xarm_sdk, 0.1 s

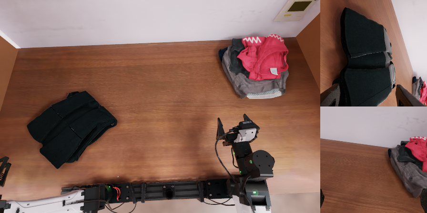R 243 -244 179, 99 6 -13, 8 -99 12, 91. L 124 584 143, 86 -27 -44, 29 -44 85, 55. Camera 71 28 797, 35 -1 -94, -4 -100 0
right.set_servo_cartesian([243.2, -243.6, 179.2, 138.3, -80.0, 45.8])
right.set_gripper_position(850)
left.set_servo_cartesian([123.6, 584.2, 143.3, 117.2, -17.2, 63.8])
left.set_gripper_position(510)

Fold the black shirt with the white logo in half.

finish()
